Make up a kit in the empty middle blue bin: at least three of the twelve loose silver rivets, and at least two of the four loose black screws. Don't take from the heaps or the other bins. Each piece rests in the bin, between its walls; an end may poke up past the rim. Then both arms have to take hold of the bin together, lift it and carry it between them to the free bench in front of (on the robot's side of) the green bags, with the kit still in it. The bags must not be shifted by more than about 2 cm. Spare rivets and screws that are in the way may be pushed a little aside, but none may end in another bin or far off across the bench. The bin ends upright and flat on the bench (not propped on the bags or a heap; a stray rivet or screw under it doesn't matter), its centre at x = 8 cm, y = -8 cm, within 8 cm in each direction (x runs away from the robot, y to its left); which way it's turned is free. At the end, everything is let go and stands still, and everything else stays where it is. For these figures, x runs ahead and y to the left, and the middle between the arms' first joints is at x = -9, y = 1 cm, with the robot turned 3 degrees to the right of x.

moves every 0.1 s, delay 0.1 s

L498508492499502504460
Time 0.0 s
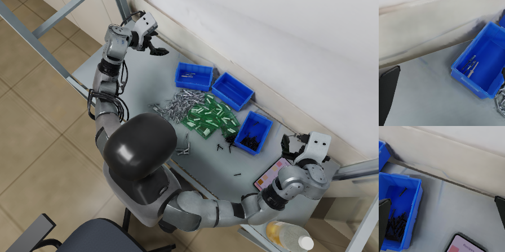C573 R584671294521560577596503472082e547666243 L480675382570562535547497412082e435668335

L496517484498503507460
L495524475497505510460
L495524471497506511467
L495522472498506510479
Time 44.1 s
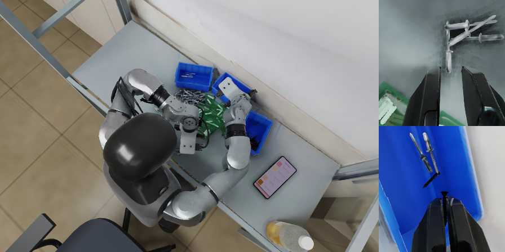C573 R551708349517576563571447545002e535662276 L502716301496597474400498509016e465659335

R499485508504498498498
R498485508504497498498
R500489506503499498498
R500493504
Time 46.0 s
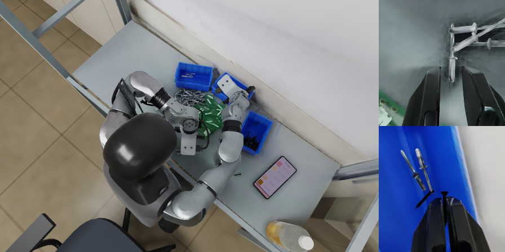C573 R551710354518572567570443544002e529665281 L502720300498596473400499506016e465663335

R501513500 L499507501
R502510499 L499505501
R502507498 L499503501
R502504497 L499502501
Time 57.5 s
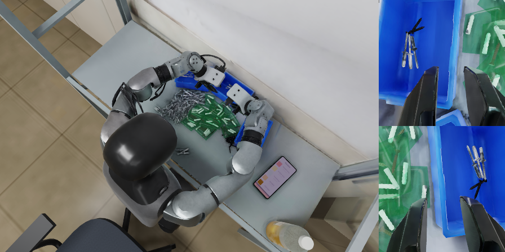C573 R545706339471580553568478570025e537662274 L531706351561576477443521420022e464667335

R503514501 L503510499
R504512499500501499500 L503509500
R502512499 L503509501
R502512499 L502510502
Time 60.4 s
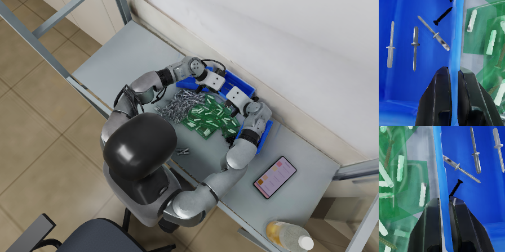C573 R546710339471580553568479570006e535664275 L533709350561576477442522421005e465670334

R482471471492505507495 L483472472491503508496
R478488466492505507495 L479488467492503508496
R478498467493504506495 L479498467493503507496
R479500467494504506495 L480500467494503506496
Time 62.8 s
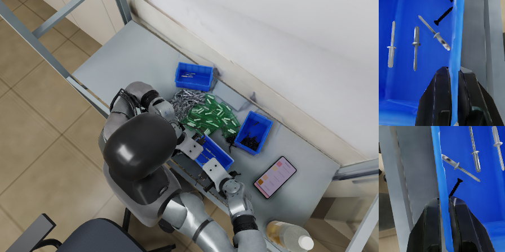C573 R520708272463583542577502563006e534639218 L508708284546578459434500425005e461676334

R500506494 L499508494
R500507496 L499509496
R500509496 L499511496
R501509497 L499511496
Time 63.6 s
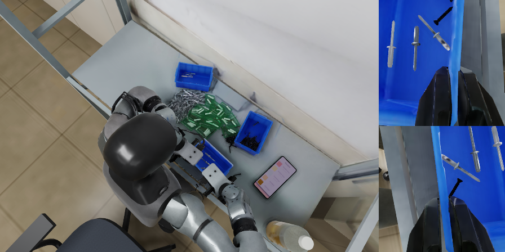C573 R520713269463583542577502564006e534640217 L508712281546579459434499425005e462680332

L499503499e499498501
L499503499
L499503499
L499503499
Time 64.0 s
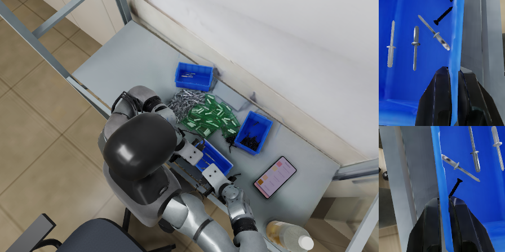C573 R520713269464583542577501564006e534640218 L508713281546579459434499424005e462679332

L499502499
hold
hold
hold
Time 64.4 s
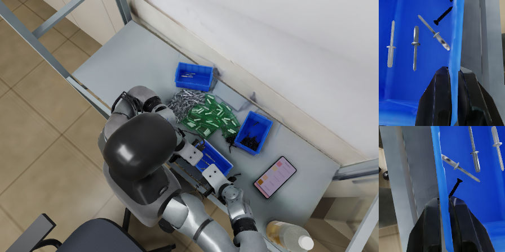C573 R520713269463583542577502564006e534640218 L508713281546579459434499425005e462680332

R500499500500500500535 L499501500500500500536
R500499500500500500535 L499501500500500500536
R497500497499499501525 L500500500501501500526
R498502496498499501507 L500499500501501500507
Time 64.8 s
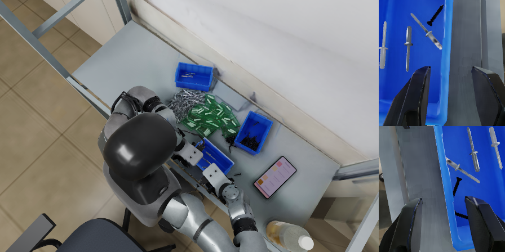C573 R520713270464582544577500563035e534640218 L508714281546579459435498424035e461680332

R499502497
R499502497
R499501498
R499492498 L501491500
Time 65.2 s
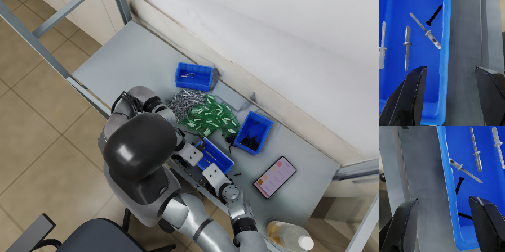C573 R520713270464582544577500564039e534640217 L508714281546579459434499425038e462679332

R500483498498500501500 L500482500499500500500
R502473500 L499472500497500501500
R499466505501499503500 L500466501496500501500
R506471507502499503500 L499471508496500501500
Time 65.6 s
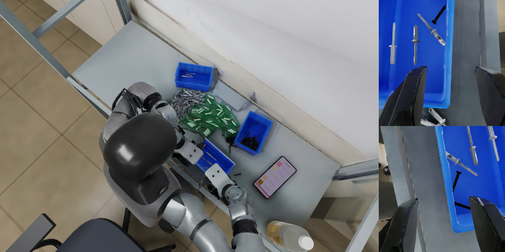C573 R522708268466585540578502562039e531636217 L508707283546580461434500425038e462674334

R512479508502499503500 L497482512495499502500e482466509
R517486508502499502500 L495490510494500503500e482484505
R512490506 L500492507497501500500
R511492506 L500494505
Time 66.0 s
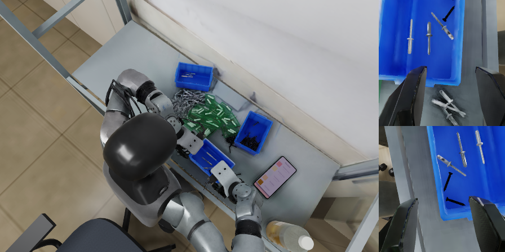C573 R525702268462584539577506563039e529633217 L506701287544580458435496424038e458662337

R510493506502499501500 L502494508
R511492507 L502494510
R510493506 L503494508498500499500
R510493505 L502494508
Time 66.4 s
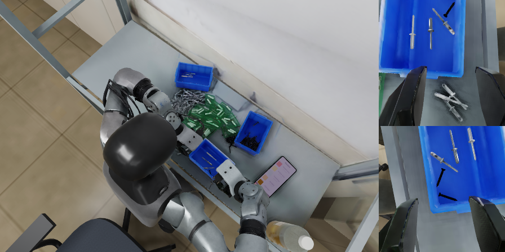C573 R529701269461584538577507563039e530635217 L506700290543580457434495425038e455662338

R509493506 L502495508
R509493507 L502495508
R507494507 L503495505
R504495506 L503496503
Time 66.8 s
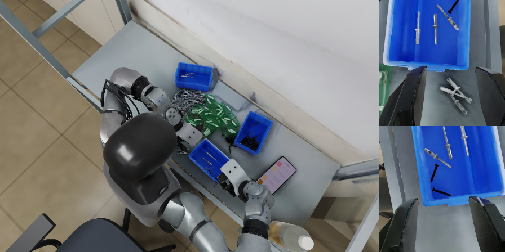C573 R531700269461584538577508563039e531635217 L506699293542579456434494425038e453661338

R502495505 L503497501
R502496505 L503497501
R501496505 L503497500
R502496505 L503498500
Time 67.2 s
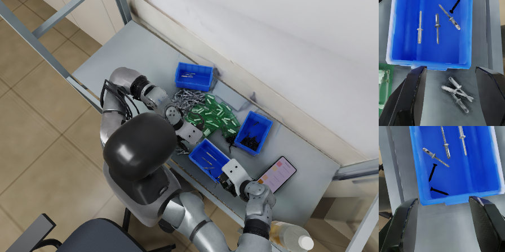C573 R532699269461584538577508563039e531636217 L506699293542579456434494425038e453661338

R501496504 L502498500
R501497503 L501499500
R500498502
hold
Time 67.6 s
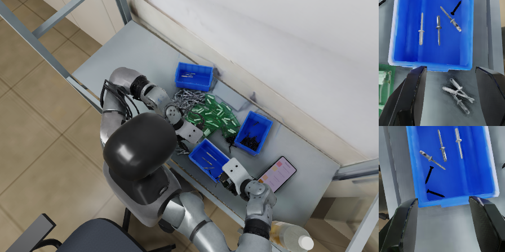C573 R532699270461583539577506564039e531636217 L506699293543579456434494425038e453661338

hold
hold
hold
hold
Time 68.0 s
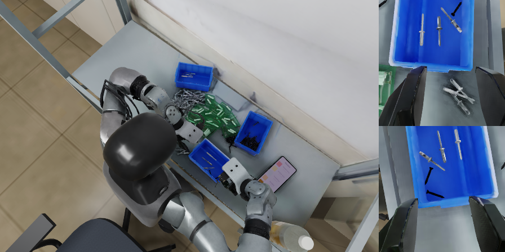C573 R532698270461583540577506564039e531636217 L506699293543579456434494425038e453661338

hold
hold
hold
hold
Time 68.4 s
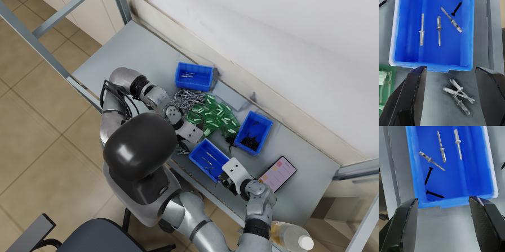C573 R532698270461583540577506564039e531636217 L506699293543579456434494425038e452661338

hold
hold
hold
hold
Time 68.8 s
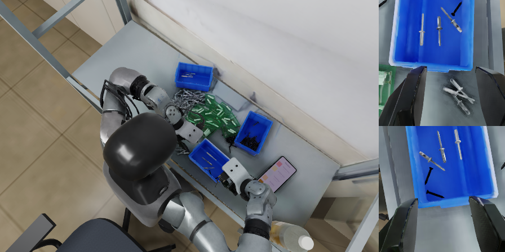C573 R532698270461583540577506564039e531636217 L506699293543579456434494425038e452661338

done
